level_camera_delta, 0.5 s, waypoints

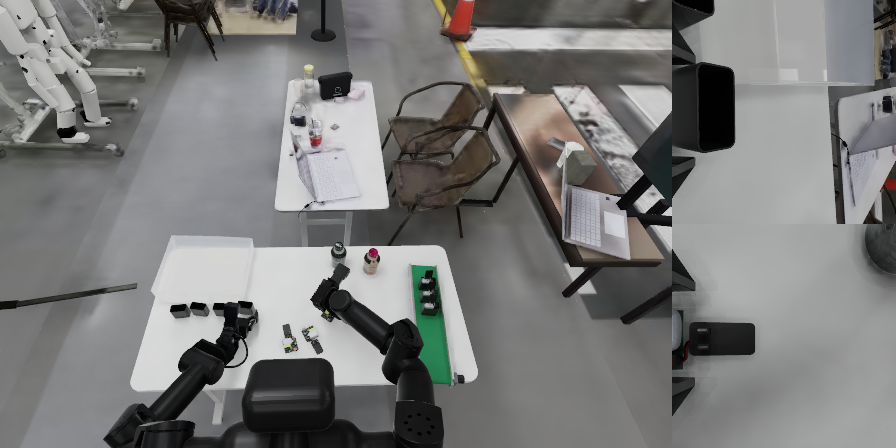R 19 1281 610, 14 96 23, 85 1 -53, 63. L -306 1286 585, 10 51 85, 99 0 -12, 69. Camera 1307, 2 78 62, 100 -3 0

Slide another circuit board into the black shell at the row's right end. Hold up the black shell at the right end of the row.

R500506496499501500501 L500500500500500500501
